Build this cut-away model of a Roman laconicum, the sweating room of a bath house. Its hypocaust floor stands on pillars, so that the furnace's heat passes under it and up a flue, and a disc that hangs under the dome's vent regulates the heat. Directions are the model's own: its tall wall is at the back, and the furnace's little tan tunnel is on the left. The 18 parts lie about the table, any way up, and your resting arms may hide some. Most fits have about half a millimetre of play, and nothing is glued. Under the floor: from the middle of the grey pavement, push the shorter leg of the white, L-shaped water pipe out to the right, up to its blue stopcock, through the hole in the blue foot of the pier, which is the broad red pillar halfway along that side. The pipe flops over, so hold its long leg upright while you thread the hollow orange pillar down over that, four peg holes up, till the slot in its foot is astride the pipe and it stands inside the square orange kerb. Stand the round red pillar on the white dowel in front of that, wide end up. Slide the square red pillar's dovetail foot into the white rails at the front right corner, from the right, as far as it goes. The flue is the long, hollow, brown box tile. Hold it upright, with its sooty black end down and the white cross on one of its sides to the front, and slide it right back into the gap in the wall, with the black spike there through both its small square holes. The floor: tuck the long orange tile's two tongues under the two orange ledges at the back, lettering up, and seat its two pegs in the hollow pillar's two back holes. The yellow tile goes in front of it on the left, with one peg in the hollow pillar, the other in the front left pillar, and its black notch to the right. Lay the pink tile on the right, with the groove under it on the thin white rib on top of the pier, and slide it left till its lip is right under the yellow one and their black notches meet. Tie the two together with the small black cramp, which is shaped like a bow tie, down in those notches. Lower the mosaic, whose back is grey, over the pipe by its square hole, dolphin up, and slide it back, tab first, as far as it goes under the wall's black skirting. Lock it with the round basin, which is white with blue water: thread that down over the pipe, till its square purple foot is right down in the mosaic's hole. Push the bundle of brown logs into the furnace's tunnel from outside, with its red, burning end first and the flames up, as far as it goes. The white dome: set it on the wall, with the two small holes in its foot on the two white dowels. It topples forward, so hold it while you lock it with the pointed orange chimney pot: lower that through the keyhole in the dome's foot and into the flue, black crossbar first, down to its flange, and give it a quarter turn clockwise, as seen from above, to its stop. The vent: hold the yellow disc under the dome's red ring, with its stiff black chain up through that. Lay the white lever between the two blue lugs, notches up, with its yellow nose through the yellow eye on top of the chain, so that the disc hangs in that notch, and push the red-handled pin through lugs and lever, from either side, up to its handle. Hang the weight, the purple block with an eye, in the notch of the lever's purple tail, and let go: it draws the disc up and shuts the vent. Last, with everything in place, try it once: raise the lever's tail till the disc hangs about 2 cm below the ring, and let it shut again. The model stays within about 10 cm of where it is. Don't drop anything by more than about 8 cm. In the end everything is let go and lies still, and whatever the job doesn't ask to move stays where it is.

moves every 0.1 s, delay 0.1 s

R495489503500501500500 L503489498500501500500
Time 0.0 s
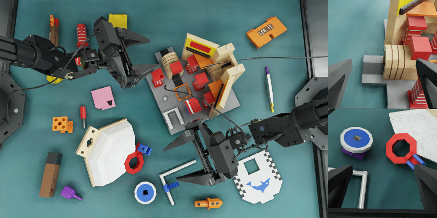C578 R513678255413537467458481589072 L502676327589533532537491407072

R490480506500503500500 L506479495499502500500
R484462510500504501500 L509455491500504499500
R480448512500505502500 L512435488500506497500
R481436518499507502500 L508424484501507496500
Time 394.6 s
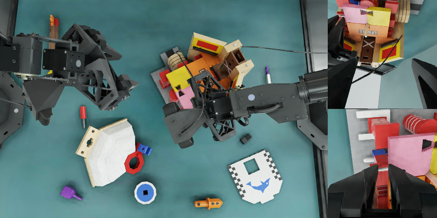C578 R532673289482597516459478588031 L490636299549585521449508586062

R529486463503524499508
R536500458505527501500
R539510461507526501500
R541517468510526504500
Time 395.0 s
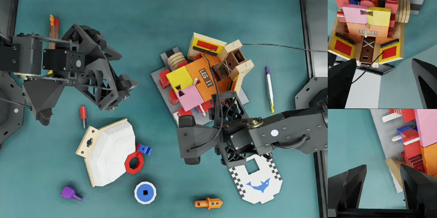C578 R543672275487596526492473596039 L490636299549585521449508586062

R541519473512526507500
R540521478513525511500
R539522483513524514500
R537520487512522519500
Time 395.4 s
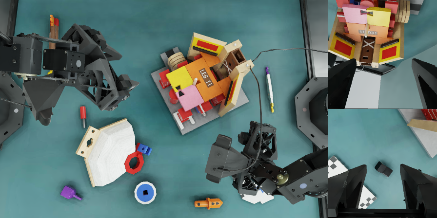C578 R557678266485589543531463587039 L490636299549585521449508586062

R536518491512520521500
R533516494510517525500
R530514497509515528500
R527512499506512530500
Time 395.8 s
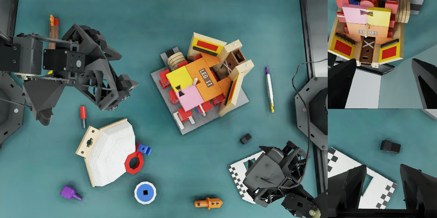C578 R569683262471577556564472571039 L490636299549585521449508586062

R525510500503510532500
R515510505502506526500
R507511510502503521500
R498512516502501511500
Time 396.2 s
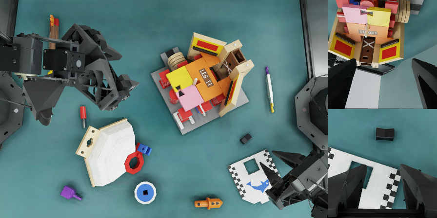C578 R575686262452565560577499563039 L490636299549585521449508586062

R493513517503499505500
R494509513504499501500
R497505510504500500500
R499502508504500500500
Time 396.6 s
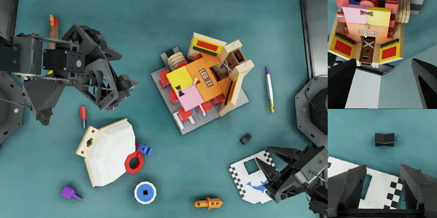C578 R574689264449563559576502564039 L490636299549585521449508586062

R499501507503501500500
R500501507503501500500
R500501507503501500500
R500501507503501500500
R500501507504501500500
R500500507504500500500
R500501507503500500500
R500500507503500500500
R500501507503501500500
R500500506503501500500
R500500506503501500500
R500500507503500500500
R500500506503501500500
R500500506503501500500
R500500507504501500500
R500500507503501500500
R500500506503500500500
R500500506503501500500
R500500507504501500500
R500500506503501500500
R500500506503501500500
R500500506503501500500
R494505513504500499500
R489510519505500499500
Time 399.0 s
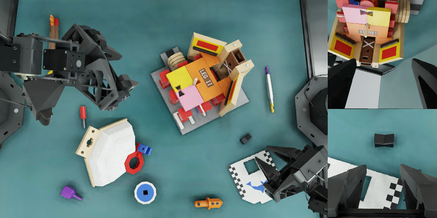C578 R573690264448563558576502565039 L490636299549585521449508586062

R490509519505500499500
R491509518505500500500
R493509517504500500500
R493510517504500499500
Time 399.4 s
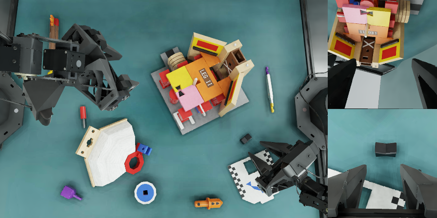C578 R569693268448562559576501565039 L490636299549585521449508586062

R495507515504500499500
R496506514504500499500
R496506513504501500500
R497507513504501500500
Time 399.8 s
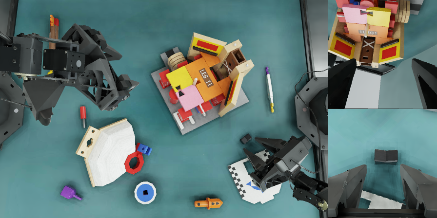C578 R567695271448562559576501565039 L490636299549585521449508586062

R497506512504500500500
R498505512503500499500
R497505511503500499500
R499503510503501499500
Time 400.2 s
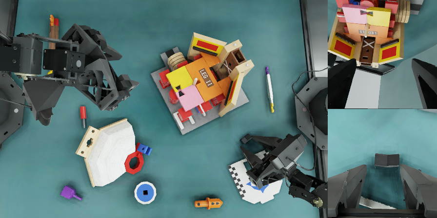C578 R566696272448562559575501566039 L490636299549585521449508586062

R501503510503501499500
R502503510503501499500
R502503509503501499500
R503503509504501499500
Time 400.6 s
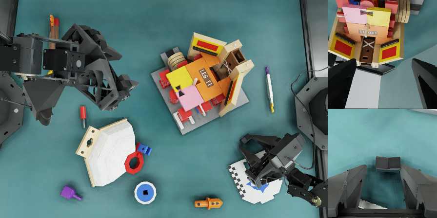C578 R565696272447561559575501566039 L490636299549585521449508586062

R502503509504501499500
R502503508503501498500
R503503508503501498500
R503502508503501498500
R503503509503501498461
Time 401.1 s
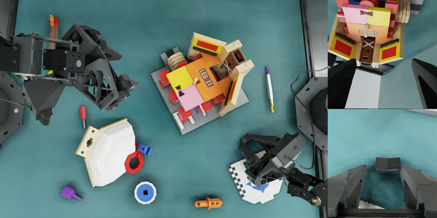C578 R565696272447561559575502566039 L490636299549585521449508586062

R503503508503500498461
R503503508503501498474
R503503509503501498474
R503503509503501498474
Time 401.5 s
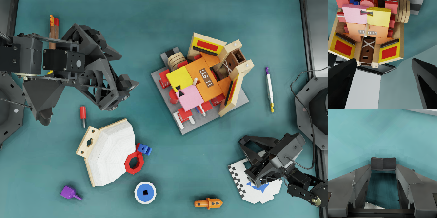C578 R565696272447561559575502566027 L490636299549585521449508586062

R503492507503501499490
R503481507503501499490
R501473505505497495490
R499472504508493491490
R497480503513487484490
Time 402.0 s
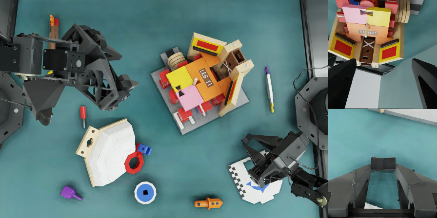C578 R566690273448562559572493570027 L490636299549585521449508586062

R494488500516483479490
R493492500518480476490
R492493499517479475490
R492493500517478475490
